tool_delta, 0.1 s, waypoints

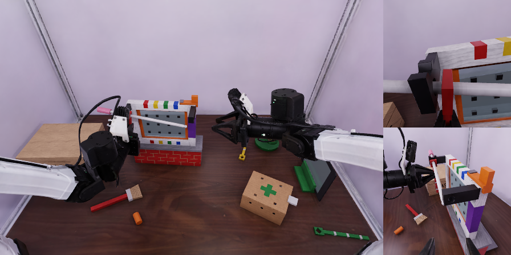R 71 393 487, -91 20 37, 38 0 93, 33. L -200 437 534, 10 3 99, 98 14 -10, 7. Camera 663, -1 64 77, 100 1 0

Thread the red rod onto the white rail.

R455519496472485519501 L497501500500498501513
